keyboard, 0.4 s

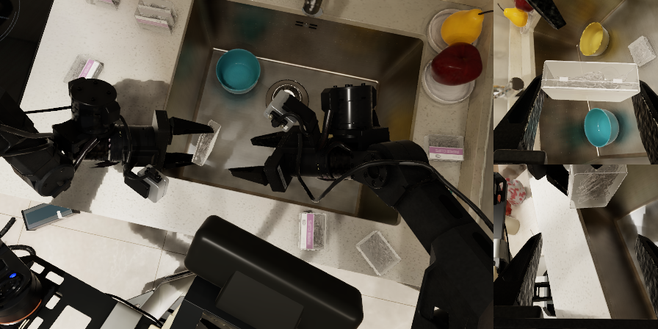R 2 571 103, -84 53 12, 43 53 73, 74. L -79 596 129, 91 40 7, -31 79 -53, 67. Camera 903, 0 99 16, 100 0 0

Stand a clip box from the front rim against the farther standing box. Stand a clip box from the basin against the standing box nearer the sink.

R> d37 r1 s20 k1 e1 l6 L> a39 r1 w42 k8 q13 l2 x12
